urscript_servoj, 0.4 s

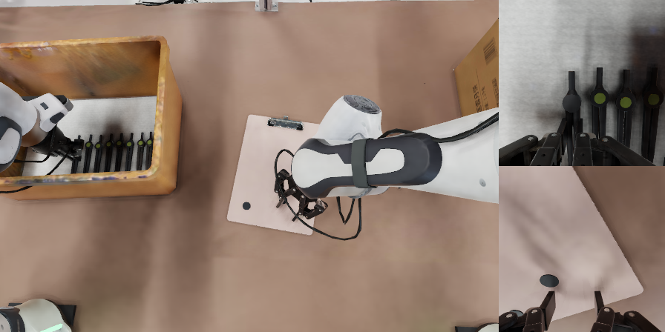R joints 29 31 18 -123 36 144 53, 307 -68 22, -38 32 -87, -63 -78 -1, 48. L joints 4 15 -4 -148 8 163 -11, 439 519 22, 0 0 -100, 7 -100 0, 13. Camera 134 -24 853, 33 7 -94, 4 -100 -6
servoj([0.5056, 0.5402, 0.3214, -2.1385, 0.6328, 2.5200, 0.9241]) # right
rq_move(116) # right
servoj([0.0643, 0.2553, -0.0719, -2.5908, 0.1330, 2.8423, -0.1897]) # left
rq_move(218) # left

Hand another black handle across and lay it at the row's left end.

servoj([0.5142, 0.5804, 0.2904, -2.0288, 0.5828, 2.4425, 0.9707]) # right
rq_move(254) # left
